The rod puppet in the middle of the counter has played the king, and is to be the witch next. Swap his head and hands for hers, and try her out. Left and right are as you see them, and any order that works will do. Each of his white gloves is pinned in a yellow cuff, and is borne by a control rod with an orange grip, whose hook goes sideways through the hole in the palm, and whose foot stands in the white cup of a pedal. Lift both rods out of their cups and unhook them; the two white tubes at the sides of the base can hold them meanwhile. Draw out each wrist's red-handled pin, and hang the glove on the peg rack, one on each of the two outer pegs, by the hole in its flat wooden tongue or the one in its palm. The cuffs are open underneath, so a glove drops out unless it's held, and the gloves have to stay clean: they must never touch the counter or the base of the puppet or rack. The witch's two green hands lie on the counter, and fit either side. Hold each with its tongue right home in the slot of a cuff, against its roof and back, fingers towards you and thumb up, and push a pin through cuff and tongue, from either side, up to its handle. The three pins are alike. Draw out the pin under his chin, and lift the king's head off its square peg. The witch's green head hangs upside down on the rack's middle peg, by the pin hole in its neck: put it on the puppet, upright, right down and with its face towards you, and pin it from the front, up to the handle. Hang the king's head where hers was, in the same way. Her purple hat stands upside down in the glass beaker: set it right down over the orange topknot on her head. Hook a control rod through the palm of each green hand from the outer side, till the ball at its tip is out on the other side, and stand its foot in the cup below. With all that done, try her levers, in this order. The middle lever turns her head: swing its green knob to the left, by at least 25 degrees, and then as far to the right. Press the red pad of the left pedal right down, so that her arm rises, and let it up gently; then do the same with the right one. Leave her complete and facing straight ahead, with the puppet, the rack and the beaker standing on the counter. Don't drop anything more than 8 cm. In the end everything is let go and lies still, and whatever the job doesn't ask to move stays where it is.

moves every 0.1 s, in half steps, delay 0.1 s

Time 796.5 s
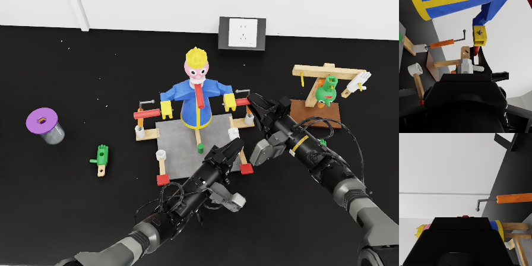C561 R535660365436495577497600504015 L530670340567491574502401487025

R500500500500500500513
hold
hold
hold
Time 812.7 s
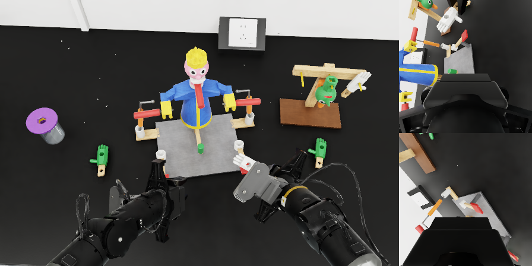C561 R543673326483569571449555434015 L498671316548562562503569428030

R505464562527526547490 L473442585557488510500
R509460563529526545490 L479432583562492511500
R515454563531526545490 L488420578563496509500
R521448562533526545490 L498410575565498505500
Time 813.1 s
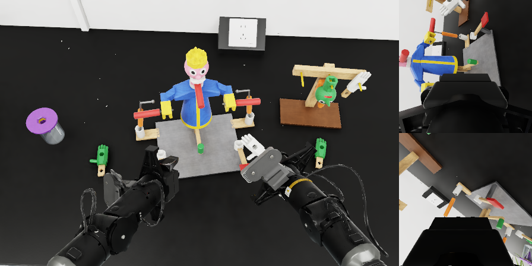C561 R545672335481558579430549448015 L493668327542551576502583444030

R529444563537528542490 L509400567566502501500
R535440563539528540490 L517392561570506498500
R541436560543528540490 L528386553570510498500
R547434559544528537490 L535380546570514496500
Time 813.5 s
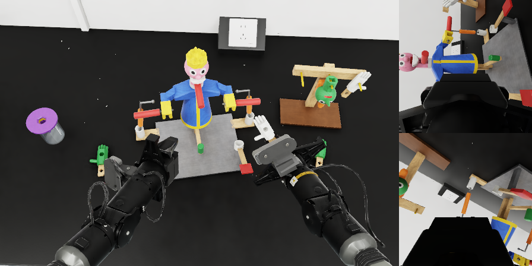C561 R549670344484544588415539464015 L494662336541534585498593464030

R554432556546530535490 L543384542566514495500
R558430554546530535490 L546388537561516491500
R564430551548532535490 L544400533551514492500
R566430549552532533490 L539410528543510491500
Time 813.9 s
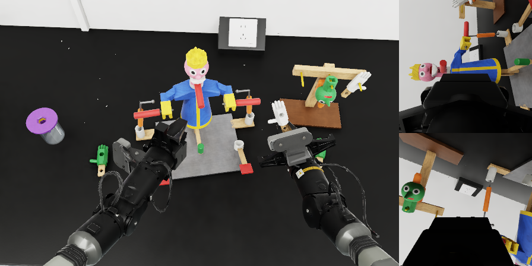C561 R556668352492530595406529483015 L499656344546517587496598483030

R564440551552532533490 L528418515537508492500
R562448550550532531490 L519420504533506492500
R546448535543524523490 L514422496531506493500
R529452527534518520490 L511420495531506493500
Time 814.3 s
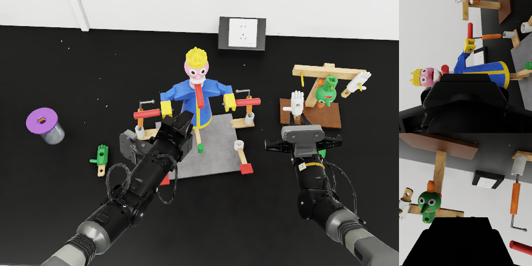C561 R565671361505515599401516502015 L501655347548513587496599487030

R517454524530512517490 L511420495531506493500
R511454523528510515490 L511420495531506493500
R506452517528508513490 L510428495527504491500
R506448513527508511490 L506442495521504492500
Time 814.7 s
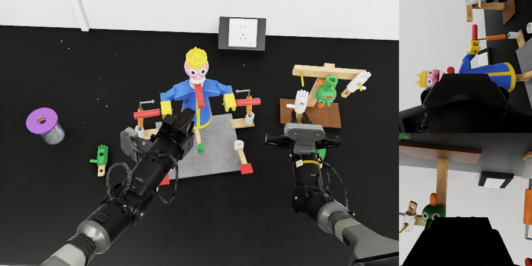C561 R567676365510513599401509509015 L503652347549509587496600492030

R503438510527506507490 L504456496515502494500
R499434508527506507490 L502468496511502495500
R497434508527504505490 L500482498506500495500
R497434508525504507490 L500494500
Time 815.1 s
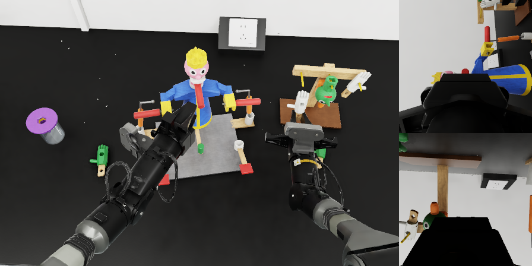C561 R568679367512512598401505512015 L503646347550501586499600500030

R495436509525504507490
R495434509525504505490
R496430504525504503490
R496426500525502503490
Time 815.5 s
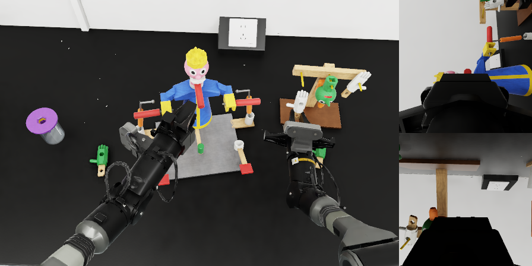C561 R568681369513513598401503513015 L503645347550500586499600501030

R498424500524502501490
R498422500524502501490
R498422500524502501490
R498430498522502502490
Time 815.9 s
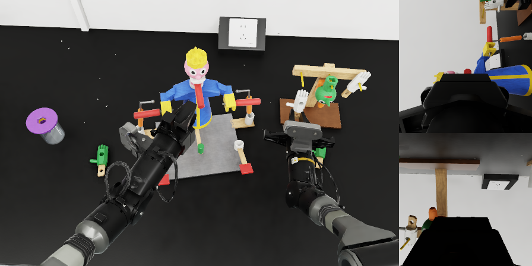C561 R568679369513510599401502513015 L503645347550500586499600501030

R500444498518502502490
R500466498512502501490
R502488500
hold
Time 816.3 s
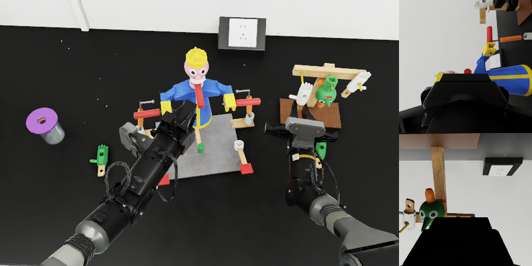C561 R568671369514502599401501514015 L503645347550500586499600501030

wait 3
R502502504
R505500508
R503502512
R499504512
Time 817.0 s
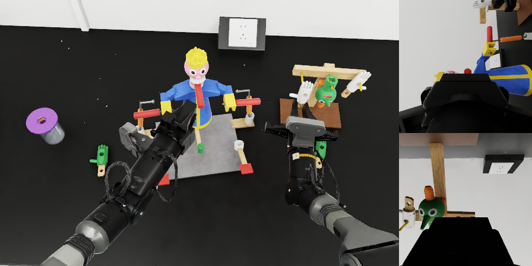C561 R568670370514500599401500514015 L503645347550500586499600501030

R499512510
R501516506494500499490
R502518504494500499490
R502518502494500499490
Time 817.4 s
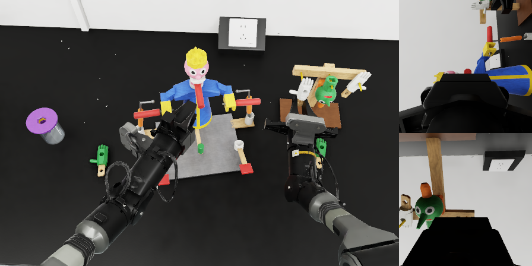C561 R568669371514499599401500514015 L503645347550500586499600501030

R502516502
R500516502
R502514502
R502508502
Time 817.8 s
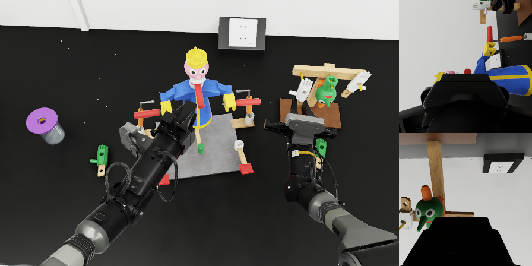C561 R567670371514501599401500514015 L503645347550500586499600501030

hold
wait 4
R502500504
R503500508
R501502512
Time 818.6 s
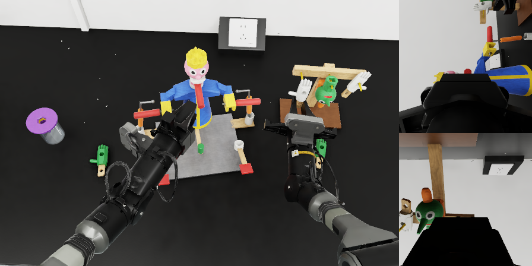C561 R568671372514502599401501514015 L503645347550500586499600501030

R502504514
R502504514
R501504512
R501502508
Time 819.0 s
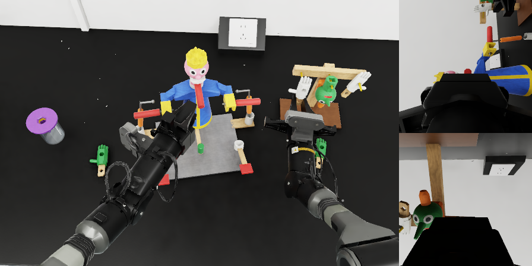C561 R568672374514502599401500514015 L503645347550500586499600501030

hold
hold
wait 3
R499498508
R500500516
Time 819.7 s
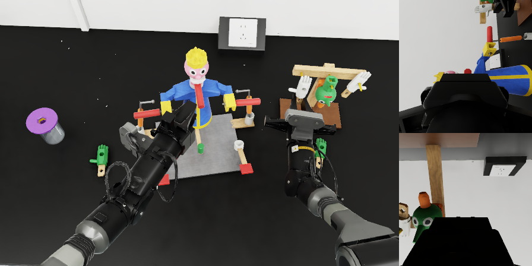C561 R568672375514502599401500514015 L503645347550500586499600501030

R500502522
R503504524
R502504516
R502502514
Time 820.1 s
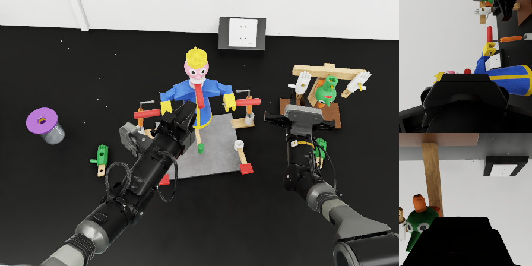C561 R568672378514502599401500514015 L503645347550500586499600501030

R500502514502498500490
R500500514
R499504510
R497508506
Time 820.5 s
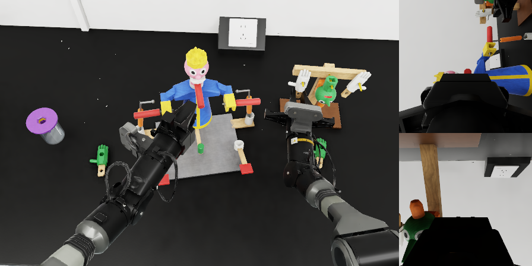C561 R569674381515502599401500515015 L503645347550500586499600501030

R496510502
R496508500
R498508498
R498508498
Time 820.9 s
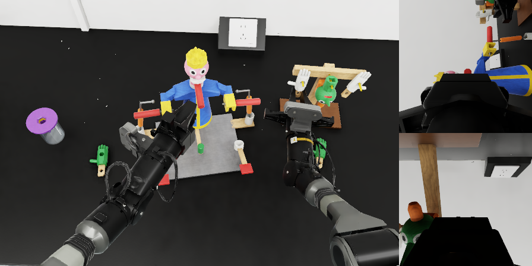C561 R569674381514501599401501514015 L503645347550500586499600501030

R498508498
R498508498
R496508498
R498508498
R498508498
R498506498
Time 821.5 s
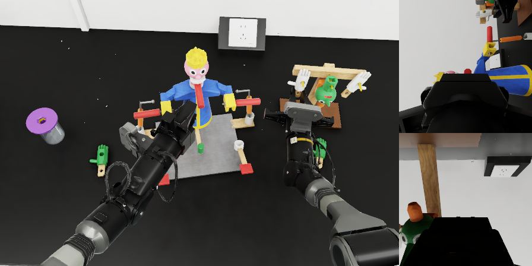C561 R569674381514500599401500514015 L503645347550500586499600501030

R498506498
R498506498
R498506498
R498506498
R498506498
R498506500
R498504500
R498504500
R498504500
R500504500
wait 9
R500498500
R500492500
R498492500500500500516
R498494500500500500516
R500492500500500500512
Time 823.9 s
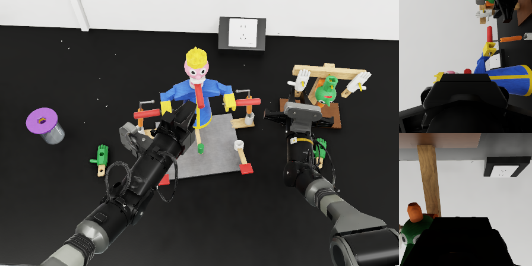C561 R569675381514502599401500514024 L503645347550500586499600501030

R502478500
R502466502510502501500
R502462502510502501500
R498464480510502501500 L507498509
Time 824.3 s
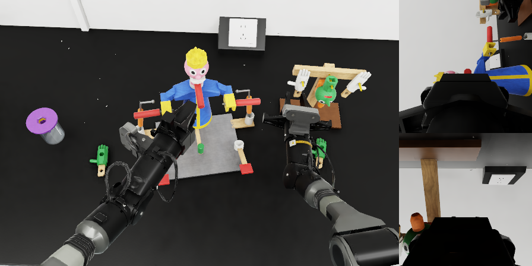C561 R568678381513506599401501513030 L503645347550500586499600501030

R496468460510502501500 L514498519
R498474462508502501500 L514498517
R496484464 L512502517
R496490466 L510504517
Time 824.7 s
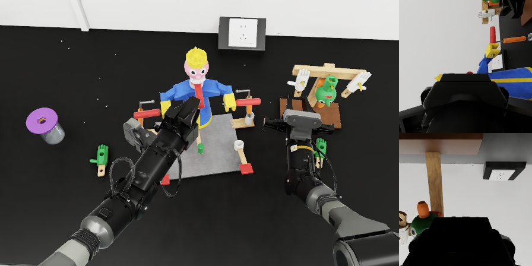C561 R568675376513503599401502513030 L505644350550499586500600502030

R498492466 L508502517
R499492472 L507502513
R500492480 L505500510
R501492488 L505500510
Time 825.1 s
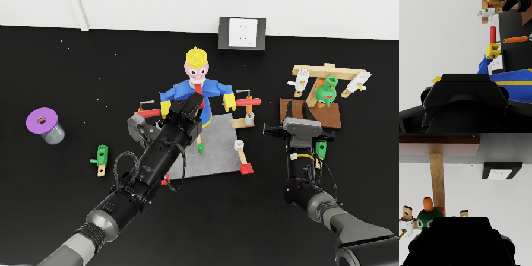C561 R568675371513503599401502513030 L507645352550499586500600501030

R503494494 L505498511
R504494498 L507498513
R502494498 L507498513
R502494498 L505498511
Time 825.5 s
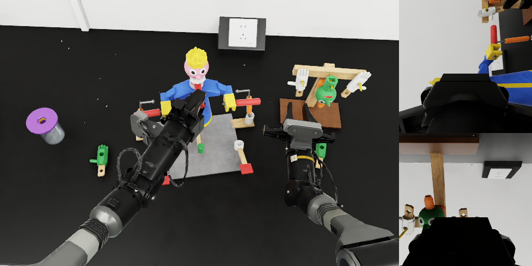C561 R568675370513502599401502513030 L508645355550499586500600501030

R502496498 L503496506
R502496498 L500496502
L500496498
L500494498
